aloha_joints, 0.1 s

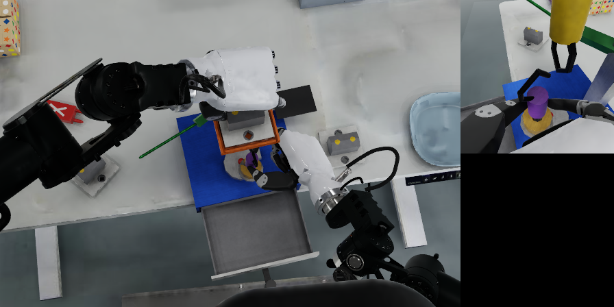R joints 22 -13 33 92 -97 -18 -32, 393 -12 136, 14 87 -46, 99 -16 0, 18, tips -15 124 191, -16 171 200, -26 128 150, -48 134 144, -69 139 137. L joints -91 24 -10 -78 117 -21 -31, 417 -1 304, -19 -5 -98, 18 -98 2, 51, tips 57 120 194, 59 192 202, 60 136 146, 80 139 136, 101 145 128. Camera 95 35 1181, 29 -1 -96, -5 -100 0
[-1.581, 0.426, -0.174, -1.361, 2.039, -0.366, -0.542, 0.53, 0.057, 0.120, 0.194, 0.059, 0.192, 0.202, 0.060, 0.136, 0.146, 0.080, 0.139, 0.136, 0.101, 0.145, 0.128, 0.390, -0.224, 0.579, 1.610, -1.687, -0.318, -0.551, 0.19, -0.015, 0.124, 0.191, -0.016, 0.171, 0.200, -0.026, 0.128, 0.150, -0.048, 0.134, 0.144, -0.069, 0.139, 0.137]

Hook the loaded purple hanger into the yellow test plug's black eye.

[-1.579, 0.422, -0.164, -1.359, 2.040, -0.377, -0.549, 0.35, 0.057, 0.120, 0.194, 0.059, 0.192, 0.202, 0.060, 0.136, 0.146, 0.080, 0.139, 0.136, 0.101, 0.145, 0.128, 0.388, -0.206, 0.576, 1.615, -1.701, -0.334, -0.572, 0.00, -0.015, 0.124, 0.191, -0.016, 0.171, 0.200, -0.026, 0.128, 0.150, -0.048, 0.134, 0.144, -0.069, 0.139, 0.137]
